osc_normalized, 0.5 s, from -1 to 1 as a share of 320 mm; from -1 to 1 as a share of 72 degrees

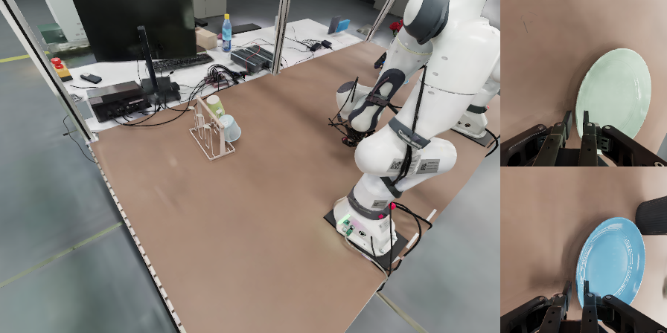R 465 -580 32, 0 -57 -82, 1 -82 57, 20. L 194 192 32, -38 -38 -84, -59 -60 54, 20. Camera -52 1145 760, 47 -46 -75, -63 -77 8

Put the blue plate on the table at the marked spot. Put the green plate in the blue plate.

[0.000, 0.000, -0.002, -0.003, 0.004, 0.002, 1.00, 0.000, 0.002, -0.002, 0.004, 0.003, 0.002, 1.00]
